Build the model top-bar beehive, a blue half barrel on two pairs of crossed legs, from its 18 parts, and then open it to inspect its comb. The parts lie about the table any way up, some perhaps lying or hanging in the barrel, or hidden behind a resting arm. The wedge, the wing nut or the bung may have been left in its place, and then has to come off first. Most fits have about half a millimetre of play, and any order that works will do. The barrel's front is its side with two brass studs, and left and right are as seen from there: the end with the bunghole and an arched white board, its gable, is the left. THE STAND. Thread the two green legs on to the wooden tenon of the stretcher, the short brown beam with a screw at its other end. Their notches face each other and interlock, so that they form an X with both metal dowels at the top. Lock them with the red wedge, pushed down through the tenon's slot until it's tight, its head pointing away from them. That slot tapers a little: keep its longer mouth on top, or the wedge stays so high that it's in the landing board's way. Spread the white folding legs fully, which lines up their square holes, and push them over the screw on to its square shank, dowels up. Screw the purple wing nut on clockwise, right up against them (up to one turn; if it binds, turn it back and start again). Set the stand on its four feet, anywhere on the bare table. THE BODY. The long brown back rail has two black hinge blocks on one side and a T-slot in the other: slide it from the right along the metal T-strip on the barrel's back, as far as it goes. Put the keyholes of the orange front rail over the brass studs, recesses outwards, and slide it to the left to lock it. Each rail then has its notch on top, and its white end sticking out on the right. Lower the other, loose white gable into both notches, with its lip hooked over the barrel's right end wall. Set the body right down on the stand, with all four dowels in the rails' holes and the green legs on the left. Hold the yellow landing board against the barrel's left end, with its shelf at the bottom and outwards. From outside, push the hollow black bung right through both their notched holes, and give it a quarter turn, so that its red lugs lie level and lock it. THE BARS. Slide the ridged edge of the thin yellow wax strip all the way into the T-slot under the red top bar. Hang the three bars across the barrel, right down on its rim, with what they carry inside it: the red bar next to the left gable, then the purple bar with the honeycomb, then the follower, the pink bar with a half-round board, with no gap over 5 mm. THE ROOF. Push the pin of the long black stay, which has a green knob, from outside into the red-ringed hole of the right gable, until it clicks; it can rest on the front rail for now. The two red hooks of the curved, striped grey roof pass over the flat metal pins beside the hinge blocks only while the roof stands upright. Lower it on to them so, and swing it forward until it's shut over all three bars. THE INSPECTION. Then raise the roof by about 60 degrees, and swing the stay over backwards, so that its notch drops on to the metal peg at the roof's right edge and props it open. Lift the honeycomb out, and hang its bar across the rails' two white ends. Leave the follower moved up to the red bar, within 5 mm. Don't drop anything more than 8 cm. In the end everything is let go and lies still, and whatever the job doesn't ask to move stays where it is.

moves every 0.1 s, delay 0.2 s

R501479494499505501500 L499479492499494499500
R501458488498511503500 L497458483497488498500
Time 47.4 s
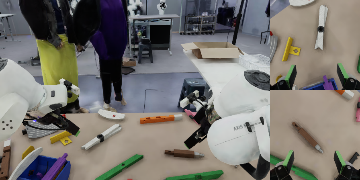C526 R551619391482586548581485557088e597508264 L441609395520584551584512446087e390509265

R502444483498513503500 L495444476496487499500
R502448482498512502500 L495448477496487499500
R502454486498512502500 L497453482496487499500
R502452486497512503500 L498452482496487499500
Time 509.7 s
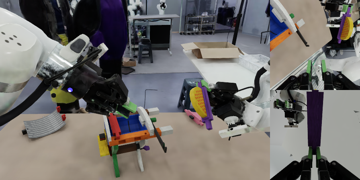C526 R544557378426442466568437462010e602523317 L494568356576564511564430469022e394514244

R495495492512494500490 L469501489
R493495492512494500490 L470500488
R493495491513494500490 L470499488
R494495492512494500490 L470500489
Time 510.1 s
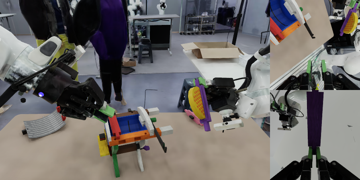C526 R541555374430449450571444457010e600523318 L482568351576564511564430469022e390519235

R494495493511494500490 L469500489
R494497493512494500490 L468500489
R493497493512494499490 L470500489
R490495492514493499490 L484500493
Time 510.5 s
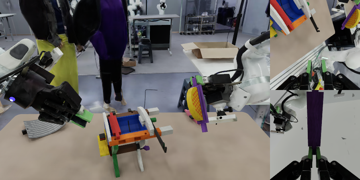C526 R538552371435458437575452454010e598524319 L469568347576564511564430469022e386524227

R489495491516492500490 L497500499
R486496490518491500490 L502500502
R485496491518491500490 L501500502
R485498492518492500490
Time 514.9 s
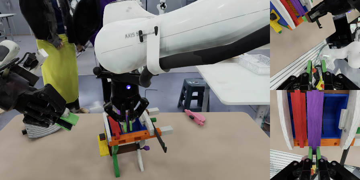C526 R494594375500600500597500524010e578513291 L465568346576564510564430469022e386527224

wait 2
R500504500
R499509500
R499512500
R499510500
R499507500500499500490
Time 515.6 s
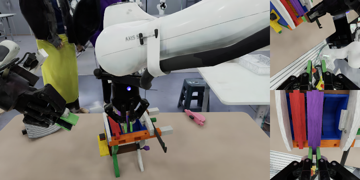C526 R494597375500600500597500524010e578513292 L465568346576564510564430469022e386527224

R499506500
R498508500
R498509500
R499506500
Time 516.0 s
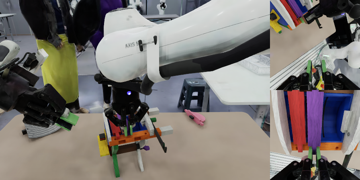C526 R494599375500600500597500525010e578513292 L465568346576564510564430469022e386527224

hold
hold
hold
hold
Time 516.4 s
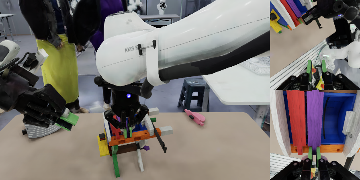C526 R494600375500600500597500525010e578513292 L465568346576564510564430469022e386527224

R497501499
R494501498
R494501498500501501490
R493501498
R493501498
R494501498
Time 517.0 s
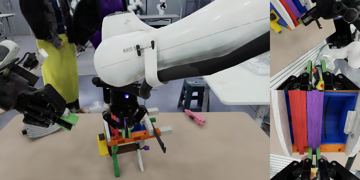C526 R492600375500600500597500524010e577513292 L465568346576564510564430469022e386527224

R496501499
R499501500
hold
hold
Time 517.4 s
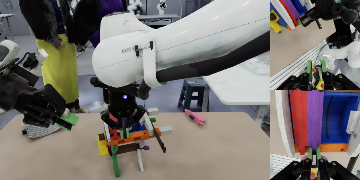C526 R491600375500600500597500524010e577513293 L465568346576564510564430469022e386527224

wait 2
R497500500
R494500499
R496500499
R500500500
R502500501
hold
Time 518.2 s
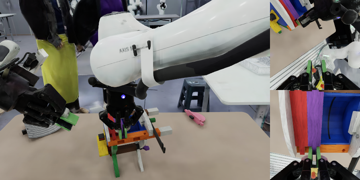C526 R490600374500600500597500524010e576513293 L465568346576564510564430469022e386527224

hold
hold
R502500500
R503499500
R503499500
R502499500
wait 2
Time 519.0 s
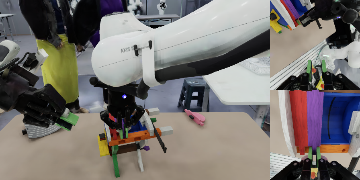C526 R491600375499600500597500524010e577513293 L465568346576564510564430469022e386527224

hold
R502499500501499500490
R503499500
R502499500
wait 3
